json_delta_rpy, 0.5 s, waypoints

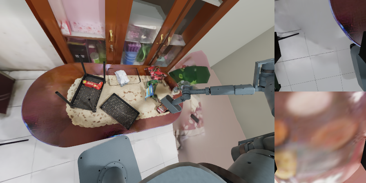R 381 -552 27, 0 0 -100, -91 -40 1, 67. L 592 526 336, 16 -11 -98, -31 -95 5, 87. Base. Head -27 68. Camera 339 -22 785, 30 -40 -86, -34 -89 29

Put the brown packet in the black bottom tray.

{"right": {"position": {"x": -0.6, "y": 53.8, "z": 50.0}, "rotation": {"roll": 0.0, "pitch": 0.1, "yaw": 0.0}, "grip": 0.30}, "left": {"position": {"x": -0.2, "y": 0.4, "z": -0.3}, "rotation": {"roll": -0.1, "pitch": 0.0, "yaw": 0.2}}, "head": {"pan": 0.1, "tilt": -0.1}}
